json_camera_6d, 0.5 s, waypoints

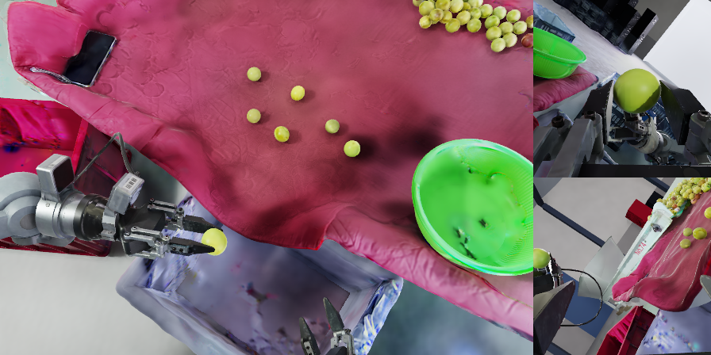R 79 217 683, -36 -92 15, 49 -5 87, 101. L -78 87 573, 98 15 -13, -20 53 -83, 38. Camera 1166, -1 -34 -94
{"right": {"position": [0.079, 0.217, 0.683], "rotation": [0.794, -0.385, -0.470, 0.493, -0.045, 0.869], "gripper": 0.101}, "left": {"position": [-0.078, 0.087, 0.573], "rotation": [0.056, -0.834, -0.549, -0.195, 0.530, -0.825], "gripper": 0.038}}

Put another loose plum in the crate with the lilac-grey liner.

{"right": {"position": [0.079, 0.217, 0.683], "rotation": [0.794, -0.386, -0.470, 0.493, -0.045, 0.869], "gripper": 0.101}, "left": {"position": [-0.078, 0.086, 0.573], "rotation": [-0.025, -0.544, -0.839, -0.201, 0.824, -0.529], "gripper": 0.057}}
